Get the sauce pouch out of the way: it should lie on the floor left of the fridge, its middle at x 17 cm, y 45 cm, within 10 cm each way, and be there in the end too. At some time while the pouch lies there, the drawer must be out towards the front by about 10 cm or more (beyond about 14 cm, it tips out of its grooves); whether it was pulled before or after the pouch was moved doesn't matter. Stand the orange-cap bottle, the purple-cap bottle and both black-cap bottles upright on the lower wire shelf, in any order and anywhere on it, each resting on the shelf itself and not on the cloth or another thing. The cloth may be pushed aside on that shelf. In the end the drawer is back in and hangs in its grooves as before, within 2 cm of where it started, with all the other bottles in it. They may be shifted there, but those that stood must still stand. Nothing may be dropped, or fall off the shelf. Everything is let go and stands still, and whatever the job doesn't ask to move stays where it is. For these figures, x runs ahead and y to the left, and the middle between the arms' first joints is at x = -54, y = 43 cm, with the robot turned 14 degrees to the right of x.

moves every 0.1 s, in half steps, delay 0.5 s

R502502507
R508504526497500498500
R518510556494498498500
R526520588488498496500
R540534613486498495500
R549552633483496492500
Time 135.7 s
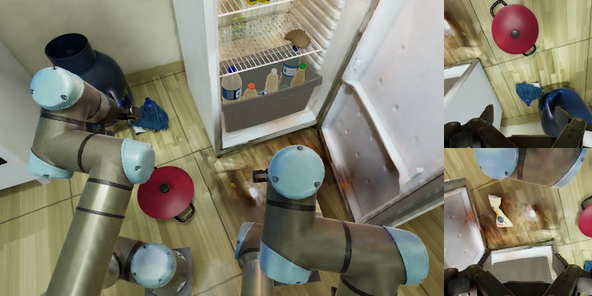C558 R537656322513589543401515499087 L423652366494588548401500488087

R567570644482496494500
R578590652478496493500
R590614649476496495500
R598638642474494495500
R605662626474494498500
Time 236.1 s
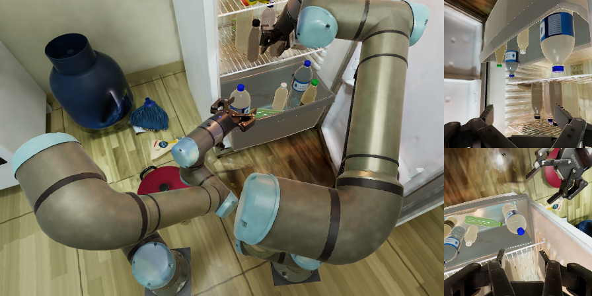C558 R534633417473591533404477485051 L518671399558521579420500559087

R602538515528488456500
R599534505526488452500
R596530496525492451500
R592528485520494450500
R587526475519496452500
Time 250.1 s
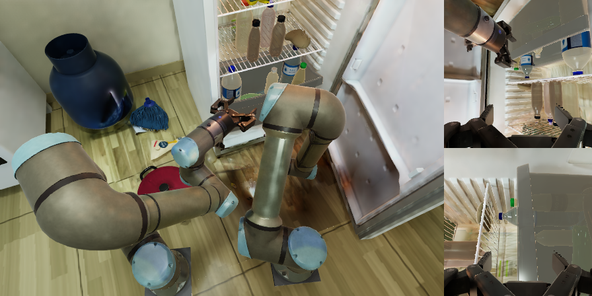C558 R558715447516500599500600500087 L518671399558521579420500559087

R502502497
R504502495
R501500496
R502500494
R501502496
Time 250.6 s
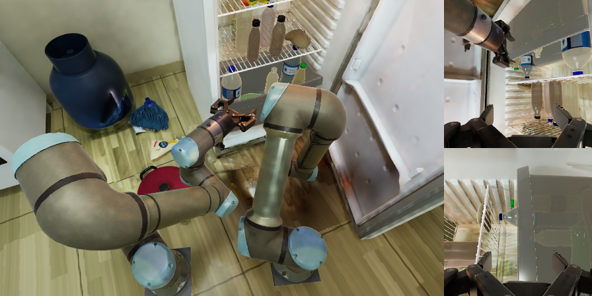C558 R558715445516500599500600500087 L518671399558521579420500559087

R504502495
R504502495
R504504495
R501502496
hold
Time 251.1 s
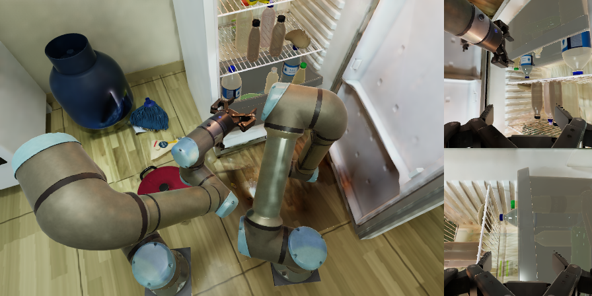C558 R558715444516500599500600500087 L518671399558521579420500559087

hold
hold
hold
hold
hold
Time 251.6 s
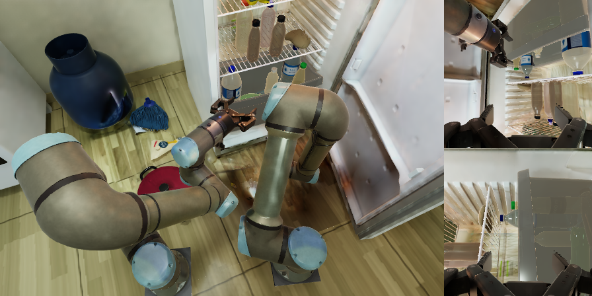C558 R559715443516499599500600501087 L518671399558521579420500559087

hold
hold
hold
hold
hold
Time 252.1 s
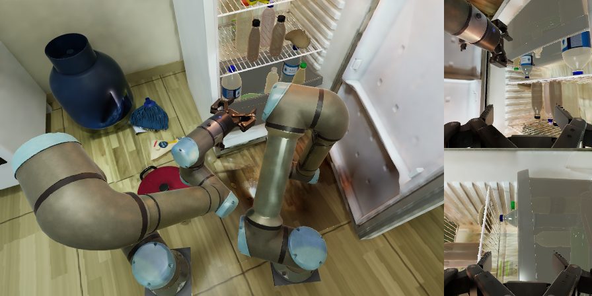C558 R559715443516500599500600500087 L518671399558521579420500559087

hold
hold
hold
hold
hold
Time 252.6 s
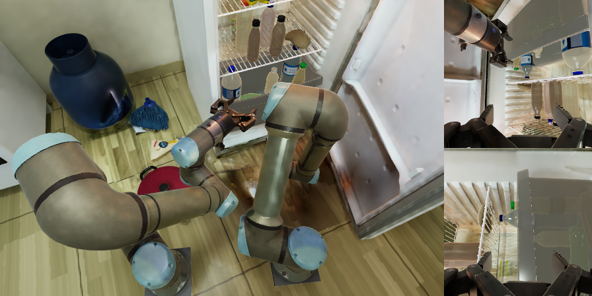C558 R559715443516500599500600500087 L518671399558521579420500559087

done
